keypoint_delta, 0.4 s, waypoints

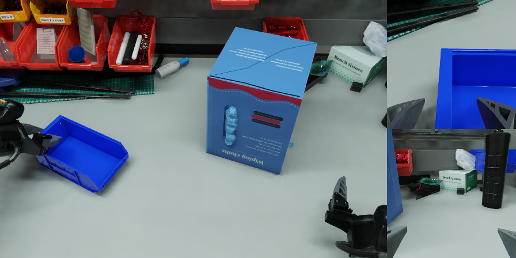R 328 559 347, 24 9 97, 97 3 -25, 76. L -327 599 502, 35 67 65, 88 -1 -47, 45. Camera 647, 0 75 66, 100 0 0

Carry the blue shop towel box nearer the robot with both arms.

R504496508481491497484474511 L497455487530494488482479529
